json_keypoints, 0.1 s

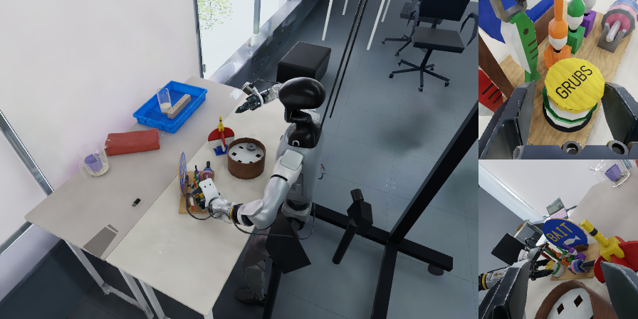R 297 -186 206, 51 86 -4, 56 -37 -74, 56. L 292 189 55, 71 -50 -50, -58 -82 1, 49. Camera -102 813 966, 26 -66 -70, -93 -38 1
{"right": {"points": [235.4, -288.7, 210.1, 275.4, -171.7, 233.7, 317.9, -199.4, 177.5]}, "left": {"points": [207.7, 249.4, 114.7, 272.2, 160.6, 55.0, 312.4, 217.2, 54.6]}}

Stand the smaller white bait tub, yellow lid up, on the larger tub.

{"right": {"points": [235.5, -288.6, 210.1, 275.4, -171.7, 233.9, 318.1, -199.4, 177.6]}, "left": {"points": [206.6, 248.4, 114.6, 268.6, 156.2, 55.4, 313.0, 218.0, 54.7]}}
